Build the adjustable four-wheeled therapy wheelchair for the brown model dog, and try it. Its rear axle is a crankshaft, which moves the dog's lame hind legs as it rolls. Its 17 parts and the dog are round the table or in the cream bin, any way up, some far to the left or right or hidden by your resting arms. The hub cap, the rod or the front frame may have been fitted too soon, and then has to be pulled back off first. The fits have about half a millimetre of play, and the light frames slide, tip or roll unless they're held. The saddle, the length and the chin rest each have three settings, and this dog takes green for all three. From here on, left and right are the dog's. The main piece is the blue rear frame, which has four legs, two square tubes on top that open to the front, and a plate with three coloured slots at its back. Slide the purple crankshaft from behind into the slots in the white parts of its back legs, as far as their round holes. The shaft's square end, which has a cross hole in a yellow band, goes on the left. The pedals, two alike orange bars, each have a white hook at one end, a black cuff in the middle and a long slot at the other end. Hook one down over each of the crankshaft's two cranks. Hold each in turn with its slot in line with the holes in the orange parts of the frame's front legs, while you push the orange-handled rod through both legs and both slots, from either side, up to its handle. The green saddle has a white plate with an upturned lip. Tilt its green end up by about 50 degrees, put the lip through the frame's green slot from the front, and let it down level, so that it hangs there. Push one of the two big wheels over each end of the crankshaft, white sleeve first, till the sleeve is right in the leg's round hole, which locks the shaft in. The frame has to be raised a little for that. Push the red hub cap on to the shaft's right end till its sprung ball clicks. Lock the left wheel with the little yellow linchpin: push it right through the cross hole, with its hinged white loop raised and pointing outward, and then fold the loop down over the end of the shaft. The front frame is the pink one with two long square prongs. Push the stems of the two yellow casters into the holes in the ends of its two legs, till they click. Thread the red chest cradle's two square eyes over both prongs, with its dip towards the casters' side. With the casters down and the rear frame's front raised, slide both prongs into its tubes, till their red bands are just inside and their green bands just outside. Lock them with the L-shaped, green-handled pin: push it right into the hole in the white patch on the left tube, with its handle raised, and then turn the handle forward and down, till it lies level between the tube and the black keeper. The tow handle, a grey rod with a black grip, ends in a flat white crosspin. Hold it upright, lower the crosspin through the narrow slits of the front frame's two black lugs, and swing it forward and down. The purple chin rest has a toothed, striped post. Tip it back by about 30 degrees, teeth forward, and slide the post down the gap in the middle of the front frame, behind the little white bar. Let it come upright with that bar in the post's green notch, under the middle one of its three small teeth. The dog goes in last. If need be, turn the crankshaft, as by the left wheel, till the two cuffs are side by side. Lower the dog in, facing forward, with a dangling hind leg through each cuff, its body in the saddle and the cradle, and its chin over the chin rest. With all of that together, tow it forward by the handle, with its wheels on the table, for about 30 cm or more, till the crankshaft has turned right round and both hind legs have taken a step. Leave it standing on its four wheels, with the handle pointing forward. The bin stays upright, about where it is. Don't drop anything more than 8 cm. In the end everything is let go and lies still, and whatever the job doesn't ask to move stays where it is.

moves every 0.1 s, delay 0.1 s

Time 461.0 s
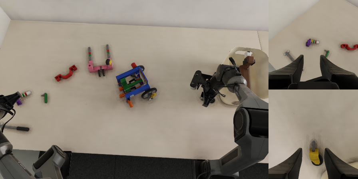C568 R584712325500600497545503589027 L387659302463578550577496563030

R500506500
R500507500
R500507500
R500507500
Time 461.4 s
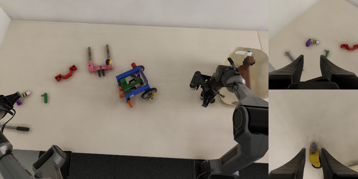C568 R584714325500600496545504589026 L387659302463578550577496563030

R500508500
R500507500
R500508500
R500508500
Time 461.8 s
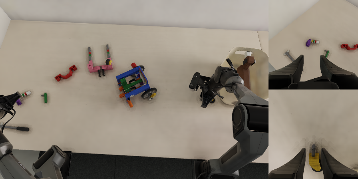C568 R584717325500600496545504589026 L387659302463578550577496563030

R500507500
R500507500
R500508500
R500507500
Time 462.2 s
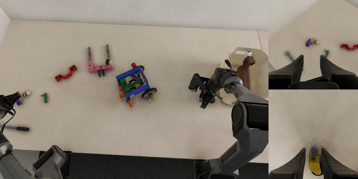C568 R584719325500600496545504589026 L387659302463578550577496563030

R500507500
R500508500
R500506500
R500505500
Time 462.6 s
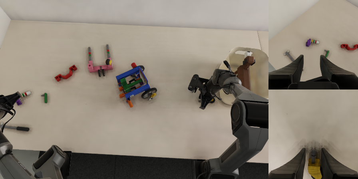C568 R584722325500600496545504589026 L387659302463578550577496563030

R500504500
R500503500
R500500500
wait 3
R500501500500500500474
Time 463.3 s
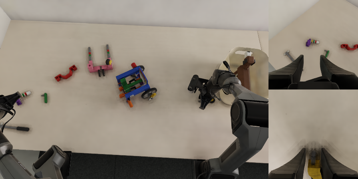C568 R584722325500600496545504589026 L387659302463578550577496563030

R500500500500500500474
R500500499500500500488
R500500499499500500494
R500500499499500500494
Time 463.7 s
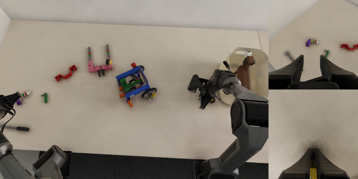C568 R584722325500600496545503589007 L387659302463578550577496563030

R500500499500500500494
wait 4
R500498499
R500495499
R499486500
R499477501
R485473511503511506494 L500500510501502501507
R470473522506522511494 L500499520503503502507
R456475532508532516494 L503498540507507504500
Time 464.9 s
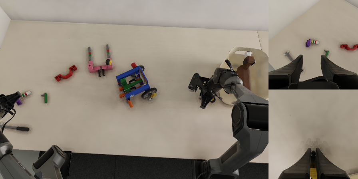C568 R581717326495600498552504585007 L388658304463577552579495562036

R448475536508536519494 L504498555510510505500
R444474537506538522494 L512499565512512504500
R444472538505538523494 L519499568513513504500
R445470537503538524494 L530498566514514502500
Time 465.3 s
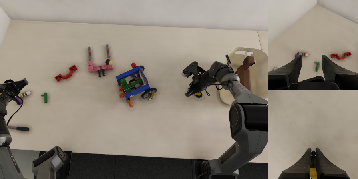C568 R563712335476597508580515557007 L392658322468568566586492550036

R445469537502537525494 L536499564514515501500
R446467537500536526494 L544499559514516500500
R447466536499535527494 L549499555513516499500
R449463534497534528494 L556500549513516497500
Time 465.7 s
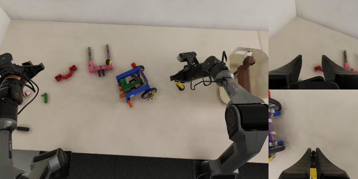C568 R545704345457588521590539521007 L405659342481558580594487532036

R450461532495533529494 L560500545513516495500
R451459531493532531494 L564500538512517494500
R452458529492531532494 L567500533511517494500
R454457527490529532494 L569501526510518493500
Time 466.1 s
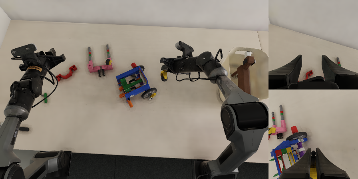C568 R528693354441574534574566485007 L425659354499547588597478512036

R456455525489528532494 L571501522510519492500
R458453523487526533494 L574501515509520491500
R459453522486525534494 L577502510509521491500
R465456518487521531494 L578502503508520491500
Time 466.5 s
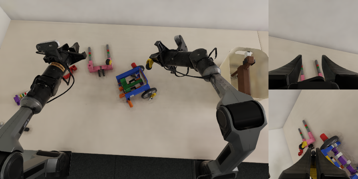C568 R513680362431557544539581456007 L447659360521537591595470490036

R469460515488518528494 L576503499507519490500
R477468512491513521494 L575503492505519490500
R483474509494509516494 L574503488505519489500
R489482506497505509494 L573503482504519489500
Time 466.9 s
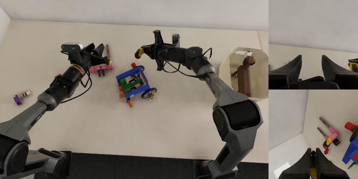C568 R505671366426545550509580441007 L471660358543527586587462468036

R493487504500502505494 L571504478503520489500
R495489504 L561504478502517491500
R496490503 L552504480501515492500
R496490503 L537503491501510495500
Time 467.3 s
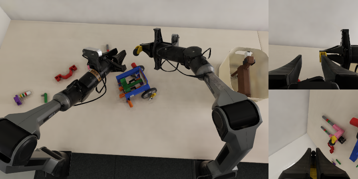C568 R505670367426544551505579439007 L491661351561519577575454452036

R496490503 L526503502501505497500
R497492502 L516500505501503499500
R498495501 L510497504
R499498500 L506496502
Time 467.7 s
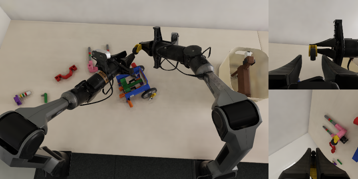C568 R504668368426542552504580441007 L496663352564518574572452450036

L506497501
L505498501
L505498501
L505498500
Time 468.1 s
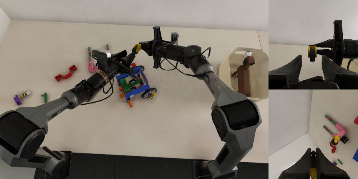C568 R504668368426542552504581441007 L496663352564518574572452449036

L504498500
L502499500
hold
hold
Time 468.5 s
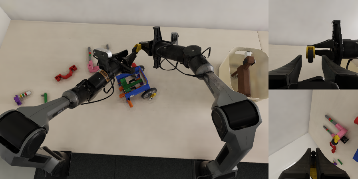C568 R504668368426542552504581441007 L497662352565518574571453448036

hold
hold
L502502504499499499500
L505503507
L508504511498499499500
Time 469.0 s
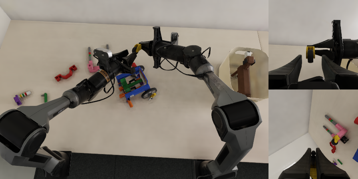C568 R504668368426542552504581441007 L498663353565518573571452448036

L508504513497499498500
L509504513
L508505513
L507505510
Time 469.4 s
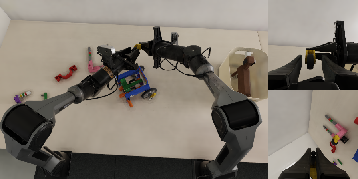C568 R504668368426542552504581441007 L501664357566517573570450449036

L505504508
L503503504
L501503502
L499503501
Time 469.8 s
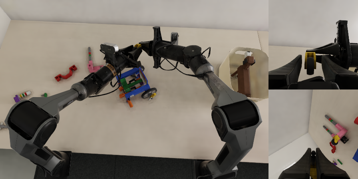C568 R504668368426542552504581441007 L503664358566517573570450449036

L498502501
L498502501
L498502501
L499502501
hold
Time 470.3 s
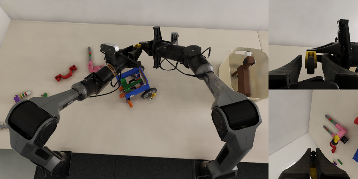C568 R504668368426542552504581441007 L503665359565518573571450450036

hold
hold
hold
L500500500500500500463
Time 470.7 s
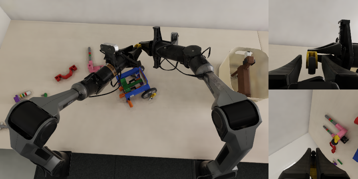C568 R504668368426542552504581441007 L503665359565519574571450450036

L500500500500500500463
L500500500500500500477
L500500500500500500481
L500500500500500500481
